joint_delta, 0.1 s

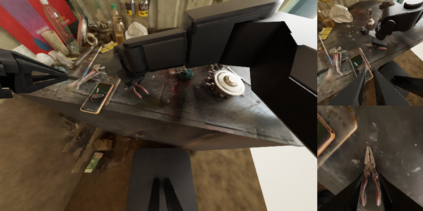R joints -85 -5 99 -88 -96 -52 65, 525 144 27, 15 12 -98, 65 -76 0, 39. L joints 74 -101 -71 134 95 -6 -41, 407 291 188, 59 -49 -65, -64 -77 0, 19. Torso joints 40. Base. Camera 219 26 352, 50 0 -86, 0 -100 0

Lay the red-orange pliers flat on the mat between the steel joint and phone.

R503498500504501502496461 L500500500500500500500501 B500500500
